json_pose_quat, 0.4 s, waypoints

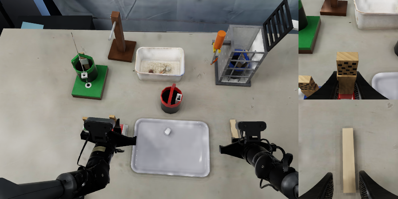R 253 -255 47, 58 5 -81, 9 -100 -1, 30. L 275 150 108, 86 -6 -50, -7 -100 -1, 17. Camera -3 4 850, 44 5 -90, 5 -100 -3
{"right": {"position": [0.253, -0.255, 0.047], "rotation": [0.015, -0.952, -0.040, -0.304], "gripper": 0.030}, "left": {"position": [0.275, 0.150, 0.108], "rotation": [0.015, 0.867, -0.032, 0.498], "gripper": 0.017}}

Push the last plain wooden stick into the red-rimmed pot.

{"right": {"position": [0.250, -0.260, 0.040], "rotation": [0.011, -0.952, -0.033, -0.303]}, "left": {"position": [0.275, 0.149, 0.103], "rotation": [0.015, 0.866, -0.034, 0.498], "gripper": 0.000}}
